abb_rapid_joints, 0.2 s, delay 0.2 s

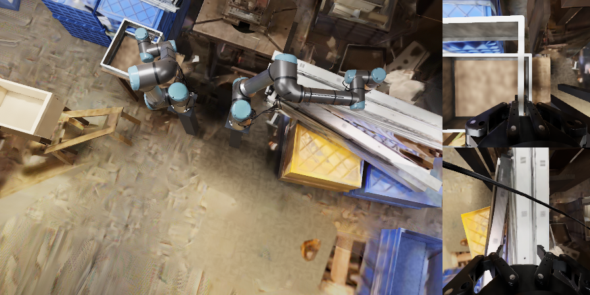R joints 14 -61 70 -99 -90 22, 301 -837 1025, 0 -1 -100, 99 -12 0, 82. L joints 120 -93 140 -136 -90 -143, 233 491 852, 0 0 -100, -11 -99 0, 14. Camera -596 -256 3012, 17 5 -98, 29 -96 0
T_ROB_R: MoveAbsJ [14.3,-61.0,70.0,-99.1,-90.2,21.6], vmax, fine, tool0;
T_ROB_R: g_MoveTo 82.4;
T_ROB_L: MoveAbsJ [120.0,-93.3,139.5,-136.4,-89.9,-143.4], vmax, fine, tool0;
T_ROB_L: g_MoveTo 13.6;

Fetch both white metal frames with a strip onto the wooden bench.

T_ROB_R: g_MoveTo 82.1;
T_ROB_L: MoveAbsJ [119.9,-92.9,139.8,-137.0,-89.8,-143.5], vmax, fine, tool0;
T_ROB_L: g_MoveTo 0.2;
